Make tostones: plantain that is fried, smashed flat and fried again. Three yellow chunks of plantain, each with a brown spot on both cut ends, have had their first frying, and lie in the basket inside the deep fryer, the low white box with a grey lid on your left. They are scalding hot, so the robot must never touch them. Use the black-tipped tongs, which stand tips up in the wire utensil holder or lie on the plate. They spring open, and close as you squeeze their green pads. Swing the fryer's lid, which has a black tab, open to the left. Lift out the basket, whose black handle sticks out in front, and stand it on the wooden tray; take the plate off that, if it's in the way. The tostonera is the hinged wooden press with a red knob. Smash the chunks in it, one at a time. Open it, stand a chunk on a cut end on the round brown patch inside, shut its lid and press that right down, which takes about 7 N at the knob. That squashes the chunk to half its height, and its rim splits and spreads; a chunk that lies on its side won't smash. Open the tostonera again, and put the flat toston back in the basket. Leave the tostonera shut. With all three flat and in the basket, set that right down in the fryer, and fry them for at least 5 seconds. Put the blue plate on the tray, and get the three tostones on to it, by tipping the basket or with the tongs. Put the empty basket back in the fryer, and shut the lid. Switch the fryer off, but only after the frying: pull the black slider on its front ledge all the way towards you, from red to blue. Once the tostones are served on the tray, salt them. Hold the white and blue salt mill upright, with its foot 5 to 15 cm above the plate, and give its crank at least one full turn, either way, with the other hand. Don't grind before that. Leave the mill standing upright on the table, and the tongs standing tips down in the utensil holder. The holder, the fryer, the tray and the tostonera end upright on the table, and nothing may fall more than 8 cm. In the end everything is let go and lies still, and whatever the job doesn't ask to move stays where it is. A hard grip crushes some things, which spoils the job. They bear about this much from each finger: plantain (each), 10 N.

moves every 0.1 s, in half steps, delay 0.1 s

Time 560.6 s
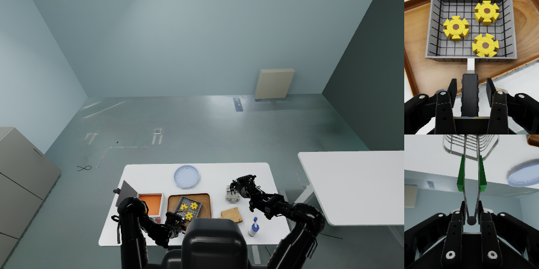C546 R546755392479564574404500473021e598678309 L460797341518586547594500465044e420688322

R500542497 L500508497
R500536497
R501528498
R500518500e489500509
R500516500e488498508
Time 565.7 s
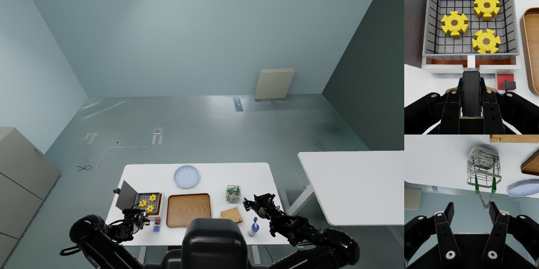C546 R565757366480565573404500473061e614676285 L403786344499587550600500503023e393671297

L498540496
L498526496
L497520497
L499518502
Re495492506 L500520500
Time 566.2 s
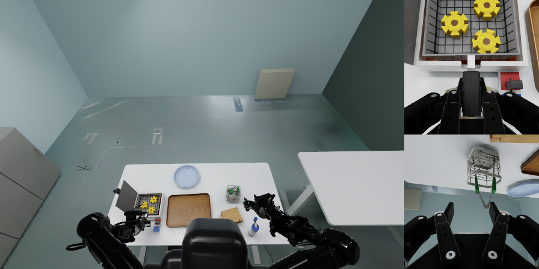C546 R565757366480565573404500473061e614676285 L403793344499587549600500503023e393677301

Re495492506 L500518500
R496498502 L500516500
L497516500e493516499
L499516502e491518498
L494510498
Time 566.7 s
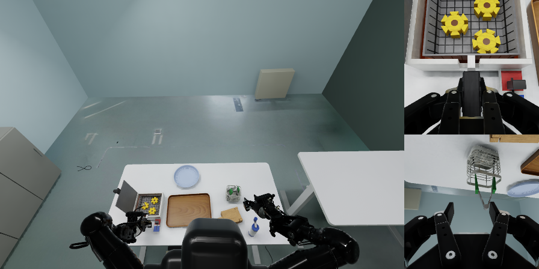C546 R565757366480565573404500473061e613675285 L403797344499587550600500502023e394680303

L495504496499500502515
L496502499500500500515
L496502499500500500513
L496502499
hold
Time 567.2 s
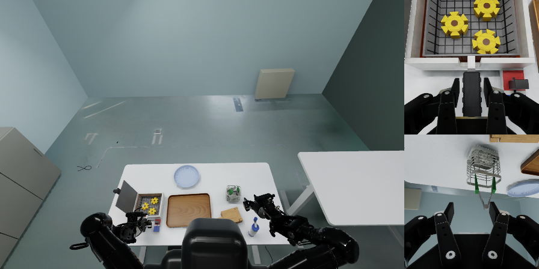C546 R565757366480565573404500473061e613675286 L403798344500587550600500502037e393680302

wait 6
L500454500
L500408500
L520414532504490493500
L541442557506482484500
L551476558501482480500
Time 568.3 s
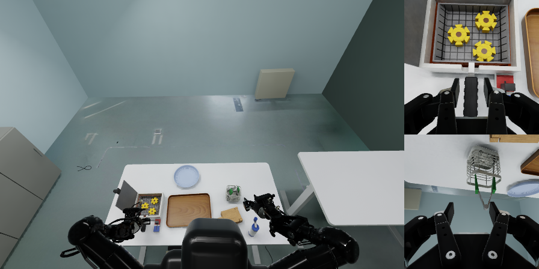C546 R565757366480565573404500473061e613675286 L404786345500588548600497507037e392672296

L548496558498482480500
L539506543497486485500
L541508542497486485500
L547508547497482482500
L542506543498486483500
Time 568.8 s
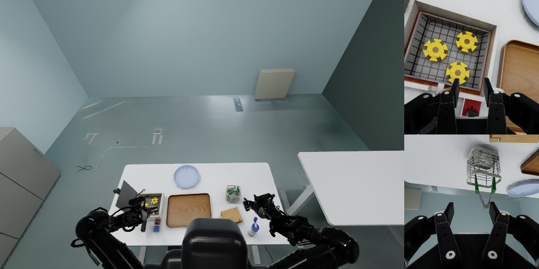C546 R565757366480565573404500473061e613675286 L415784359506588548595480525037e395674301

L542508540497486485496
L547508547497482482500
L543508542497486485500
L539510541497486485500
L545508548497482482500
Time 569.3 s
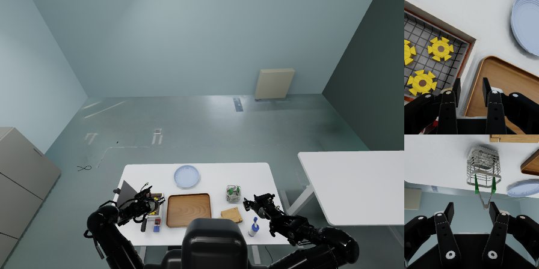C546 R565757366480565573404500473061e613675286 L426785371513587548586466539034e400678308

L541508542497486485500
L542508540497486485500
L547510547497480482500
L543508542500484484500
L543510539497486485495
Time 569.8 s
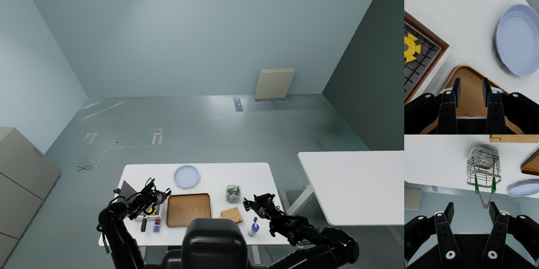C546 R565757366480565573404500473061e613675286 L436786383518585549571454553034e405685314

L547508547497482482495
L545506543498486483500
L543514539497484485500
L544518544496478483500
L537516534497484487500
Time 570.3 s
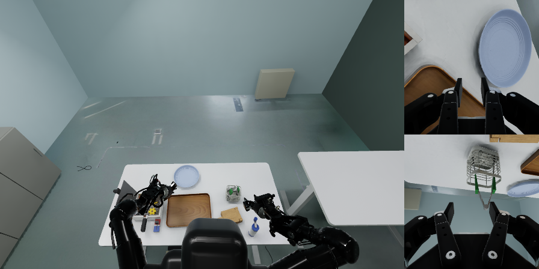C546 R565757366480565573404500473061e613675286 L446788394523583551553446565029e411692319

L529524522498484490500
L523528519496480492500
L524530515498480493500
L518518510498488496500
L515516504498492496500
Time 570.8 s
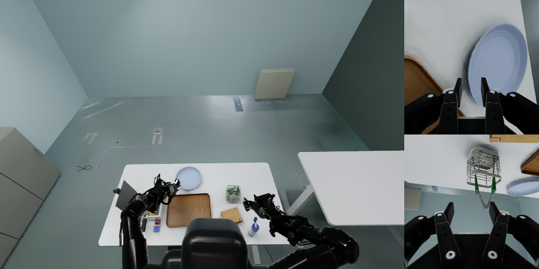C546 R565757366480565573404500473061e613675286 L452793401521582553537443573029e418701322

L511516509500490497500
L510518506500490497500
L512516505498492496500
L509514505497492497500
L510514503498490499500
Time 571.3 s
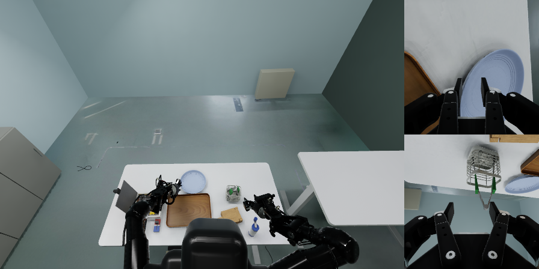C546 R565757366480565573404500473061e613675286 L454796403519582554529443577029e422705323

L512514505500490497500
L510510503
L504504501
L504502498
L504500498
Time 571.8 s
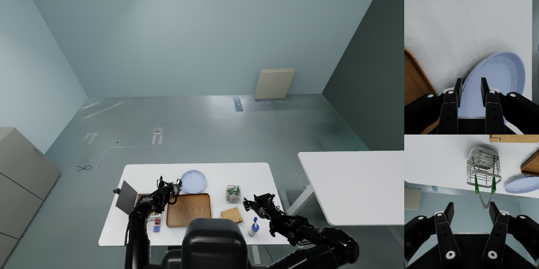C546 R565757366480565573404500473061e613675286 L455799403517582554524443579029e424707323

L504500498
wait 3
L503498497502516504495
L504498493503530505495
L495498493505532507495
L492496494505532507500
L495496493505534507500
L491496495506534508500
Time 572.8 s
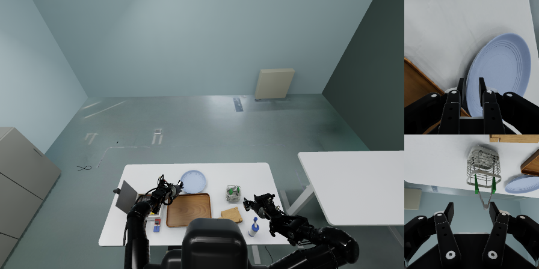C546 R565757366480565573404500473061e613675286 L457798401528582550547442567023e422707323

L493498496506530508500
L494500498505528507500
L499512504502516504495
L504524508500504503495
L509526505
